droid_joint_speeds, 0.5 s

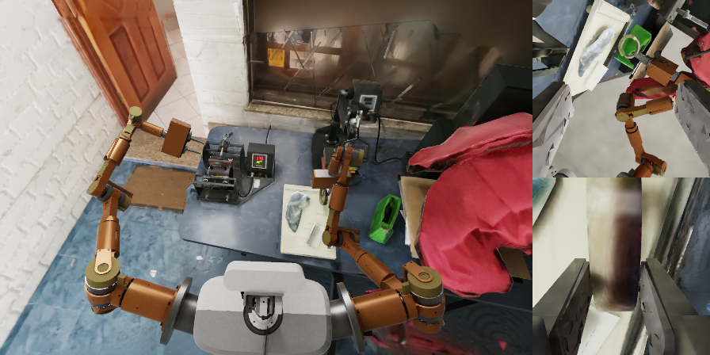R joints 150 -106 -58 -80 -31 131 -16, 527 -268 170, -5 -1 -100, 6 -100 0, 18. L joints 19 59 -49 -36 -128 89 -36, 662 317 303, -10 -91 -40, 45 -40 80, 42. Camera -140 -3 1265, 56 1 -83, 4 -100 1

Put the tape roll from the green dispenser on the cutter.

[-0.10, 0.09, -0.13, 0.04, 0.24, -0.04, 0.15, 0.84, 0.00, 0.00, 0.00, 0.00, 0.00, 0.00, 0.00, 0.50]
